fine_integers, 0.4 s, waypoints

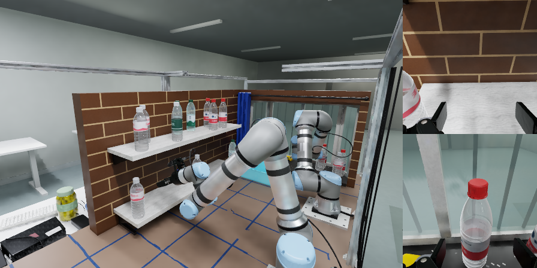R 299 -1024 213, -4 -91 -42, -100 5 0, 88. L 694 336 266, 90 -2 -44, -2 -100 0, 88. Camera -125 1032 774, 61 -76 -22, -78 -62 0
29879,-102388,21303,14773,-15521,9426,8758,69355,33576,26607,26602,-273,16501,8760

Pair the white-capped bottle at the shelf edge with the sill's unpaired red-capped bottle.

29884,-102399,21298,14771,-15541,9437,8760,67008,47464,25932,26801,813,17041,8760
